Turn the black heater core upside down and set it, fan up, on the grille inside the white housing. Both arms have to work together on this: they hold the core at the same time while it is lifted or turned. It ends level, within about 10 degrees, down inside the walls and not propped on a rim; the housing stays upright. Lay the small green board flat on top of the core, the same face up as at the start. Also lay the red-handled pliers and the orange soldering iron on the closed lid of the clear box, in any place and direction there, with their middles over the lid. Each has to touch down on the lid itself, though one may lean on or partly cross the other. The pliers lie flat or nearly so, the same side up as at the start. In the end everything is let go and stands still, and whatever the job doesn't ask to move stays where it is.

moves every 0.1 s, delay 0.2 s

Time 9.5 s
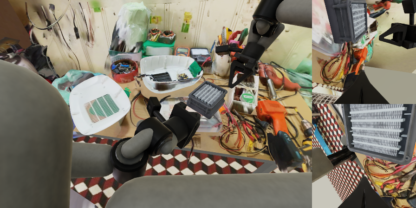C547 R561590351458581459559559555000e592520294 L529589321568531566526405518000e418551274

B518493505
B518493505
B517493505
B517493505
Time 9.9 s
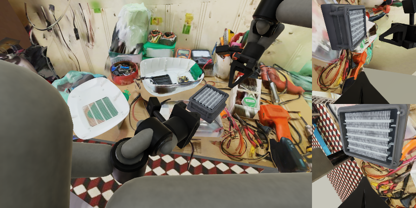C546 R563585351458581459558559556000e594516294 L531584320567531567526405518000e420547272

B517493505
B518493505
B518493505
B518493505
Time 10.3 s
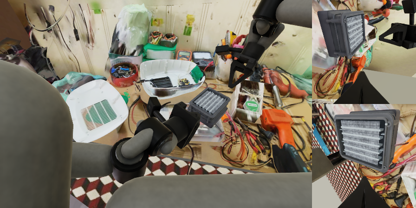C546 R562585353458581459558559556000e593516297 L530584323567531567526405518000e419547274

B518493505
B518493505
B518493505
B518493505
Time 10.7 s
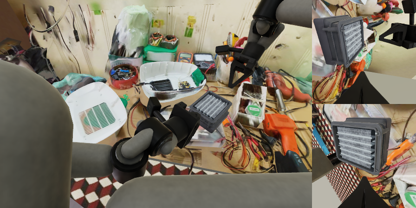C547 R563584351458581459559559556000e593515294 L530583320568531567526405518000e420546272

B518493505
B518493505
B513495503
B508497502
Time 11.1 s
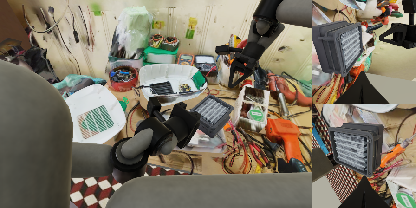C546 R562587352458581459559559556000e593518294 L530586322568531567526405518000e419549274

hold
hold
hold
hold
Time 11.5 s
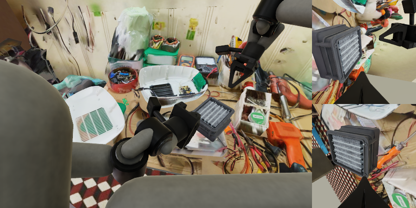C546 R562591349458581459559559556000e592522292 L529589319568531567526405518000e419553272

R498516494499500500500 L504516499498500500500
R496532488498500501500 L507533498496500501500
R495543485496500502500 L508542498495500501500
R498544487496501502500e503520503 L508539499495500500500e511516509
R496536491e500514503 L508532501497500499500e510513509
R495529493 L508524505
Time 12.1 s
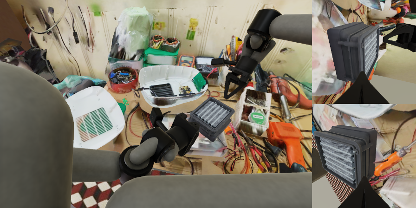C546 R560603345457579457558561555000e594527293 L531603319567537564528407524000e421559274

R493517493 L509512506
R492509491 L509505506
R491502493 L508496506
R492499494499500502500 L506495505501500499500
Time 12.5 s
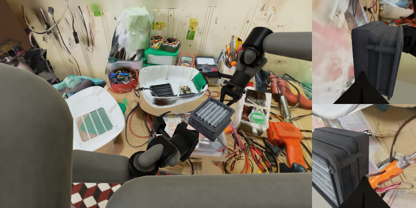C546 R557613343456579457557562554000e595532294 L533613320567538564528407525000e425564276

R490499493497500503500 L503497504501500499500
R488499492497499504500 L504495505
R488499492497499504500 L503495505
R487499492497499504500 L503495505
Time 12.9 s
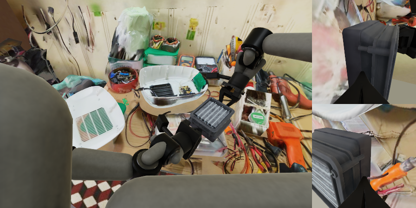C546 R557613342457580458558561555000e595532293 L535612321568537564527407525000e426565277

R487499492497499504500 L503496504
R487499492497499504500 L503496505
R487499492496499504500 L503496504
R487499492496499504500 L502496505
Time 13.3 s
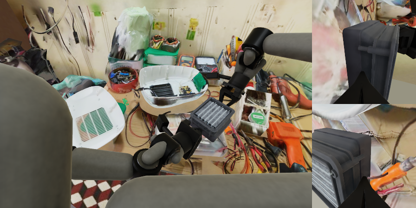C546 R557613342457580458558560555000e595532293 L535612321568537564527407525000e426565277

R487499492496499504500 L502496505
R487499492496499504500 L502496505
R487498492497499504500 L502496505
R487498492497499504500 L502496505
R487499492496499504500 L502496505
R487499492496499504500 L502496505
R487499492496499504500 L502496505
R482496490495498506500 L504490507504500498500
